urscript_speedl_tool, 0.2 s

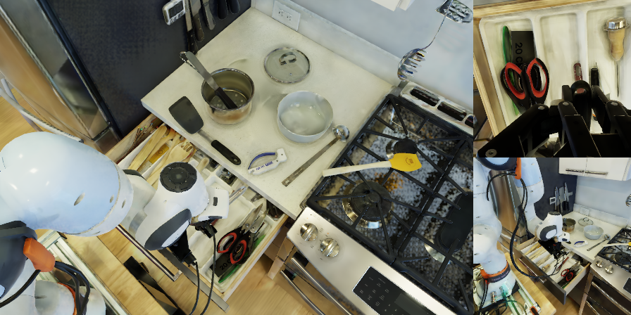R -99 929 271, 4 100 3, -68 0 74, 24. Camera 979, 0 89 46, 100 0 0

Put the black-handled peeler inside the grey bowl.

speedl(in_tool([-0.018, 0.003, -0.016, -0.01, 0.01, 0.01]), a=5)
rq_move(255)
